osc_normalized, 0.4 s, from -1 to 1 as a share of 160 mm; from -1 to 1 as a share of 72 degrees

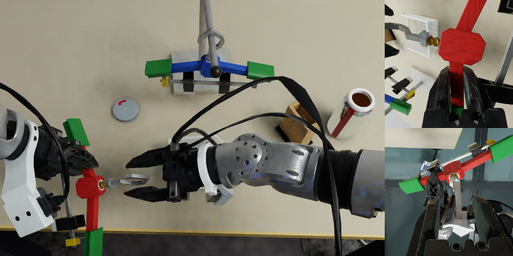R 254 80 161, 0 91 -42, -100 -2 -4, 35. L 284 153 133, 7 -53 -85, -21 82 -53, 14. Camera 68 -2 670, 46 0 -89, 0 -100 0

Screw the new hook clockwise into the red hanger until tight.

[0.000, 0.001, 0.002, 0.004, -0.002, -0.005, 1.00, 0.003, 0.004, -0.002, 0.001, 0.002, 0.006, 1.00]
